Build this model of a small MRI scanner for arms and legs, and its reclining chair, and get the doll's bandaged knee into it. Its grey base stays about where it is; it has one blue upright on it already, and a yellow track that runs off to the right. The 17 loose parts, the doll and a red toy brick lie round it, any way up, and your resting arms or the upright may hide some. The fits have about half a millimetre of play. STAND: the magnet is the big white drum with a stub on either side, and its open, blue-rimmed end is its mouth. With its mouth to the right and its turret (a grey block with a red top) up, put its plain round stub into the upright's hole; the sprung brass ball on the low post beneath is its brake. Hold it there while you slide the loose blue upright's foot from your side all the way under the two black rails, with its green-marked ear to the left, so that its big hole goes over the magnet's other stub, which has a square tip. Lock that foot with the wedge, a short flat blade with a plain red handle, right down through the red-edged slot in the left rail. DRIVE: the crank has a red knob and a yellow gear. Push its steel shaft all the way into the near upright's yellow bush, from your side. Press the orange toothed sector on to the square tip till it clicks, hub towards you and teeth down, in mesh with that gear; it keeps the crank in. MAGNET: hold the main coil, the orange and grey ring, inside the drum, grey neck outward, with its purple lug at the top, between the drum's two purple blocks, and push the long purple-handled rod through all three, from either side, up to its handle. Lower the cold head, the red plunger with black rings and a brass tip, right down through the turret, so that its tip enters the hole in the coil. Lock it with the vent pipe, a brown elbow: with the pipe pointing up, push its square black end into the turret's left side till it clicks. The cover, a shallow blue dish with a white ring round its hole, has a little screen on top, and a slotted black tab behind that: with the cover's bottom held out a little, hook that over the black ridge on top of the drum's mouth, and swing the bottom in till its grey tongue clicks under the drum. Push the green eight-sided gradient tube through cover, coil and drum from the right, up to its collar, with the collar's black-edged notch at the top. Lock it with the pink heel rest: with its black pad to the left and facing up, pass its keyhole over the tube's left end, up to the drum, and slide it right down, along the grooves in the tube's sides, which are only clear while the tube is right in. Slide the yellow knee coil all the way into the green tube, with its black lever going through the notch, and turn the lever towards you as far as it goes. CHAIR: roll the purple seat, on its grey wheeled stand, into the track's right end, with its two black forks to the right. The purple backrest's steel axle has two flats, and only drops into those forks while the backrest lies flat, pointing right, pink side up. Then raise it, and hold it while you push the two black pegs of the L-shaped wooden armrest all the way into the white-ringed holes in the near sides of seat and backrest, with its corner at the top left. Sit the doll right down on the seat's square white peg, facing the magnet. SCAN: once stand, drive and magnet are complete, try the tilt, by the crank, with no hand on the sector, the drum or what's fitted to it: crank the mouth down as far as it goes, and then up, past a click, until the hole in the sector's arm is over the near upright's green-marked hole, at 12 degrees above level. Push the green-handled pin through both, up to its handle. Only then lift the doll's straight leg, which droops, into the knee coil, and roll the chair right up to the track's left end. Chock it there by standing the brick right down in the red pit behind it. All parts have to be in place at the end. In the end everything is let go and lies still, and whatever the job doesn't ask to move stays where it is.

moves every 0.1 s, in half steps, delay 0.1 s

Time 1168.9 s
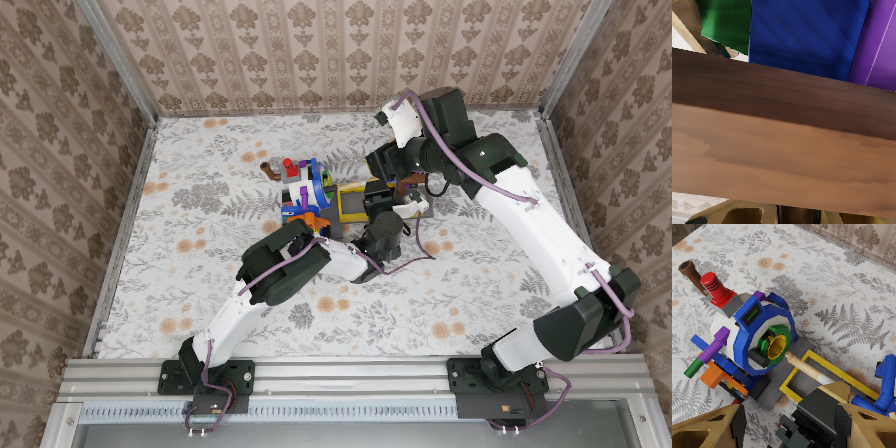C561 R514661377444562555575510566041 L517707395492501600520598501013

L503496493499500511500
L503496493499500511500
L501496494499500511500
L501496494499498511500
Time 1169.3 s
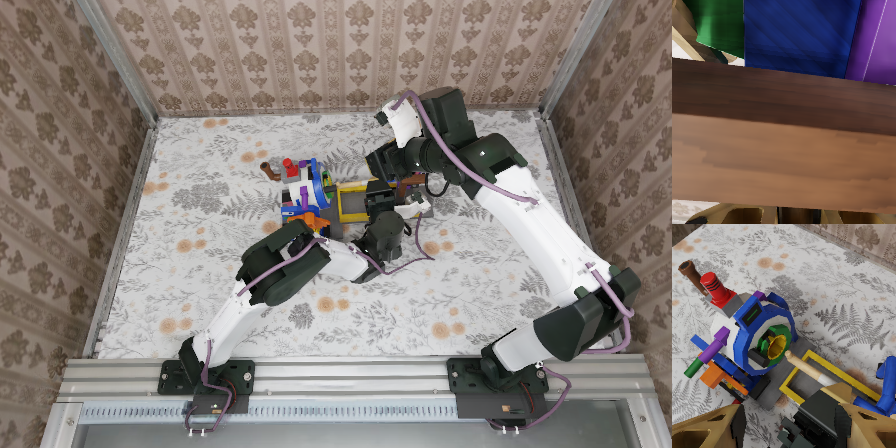C561 R514661377444562555575510566041 L517707395492501600514599500013

L501496494499498511500
L501498494499498511500
L497498492498498508500
L497498492498498508500
